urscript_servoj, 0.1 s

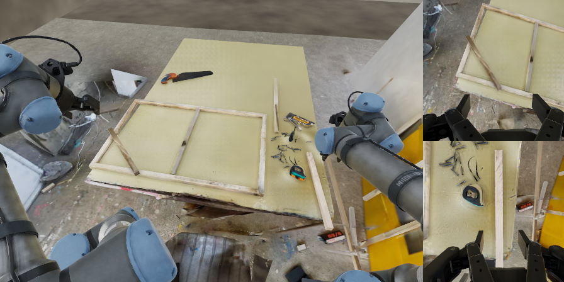R joints -77 -86 -116 -61 88 10, 481 -438 198, 11 -1 -99, 2 -100 1, 53. L joints -44 -52 -111 -85 69 28, 372 457 428, 49 0 -87, 20 -97 12, 87. Camera -177 -31 935, 68 8 -72, 12 -99 0
servoj([-1.3498, -1.5063, -2.0251, -1.0730, 1.5361, 0.1830]) # right
rq_move(102) # right
servoj([-0.7629, -0.9144, -1.9390, -1.4853, 1.2055, 0.4857]) # left
rq_move(2) # left

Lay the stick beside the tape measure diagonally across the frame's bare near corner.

servoj([-1.3806, -1.7018, -2.0531, -0.9788, 1.5658, 0.1523]) # right
rq_move(104) # right
rq_move(0) # left
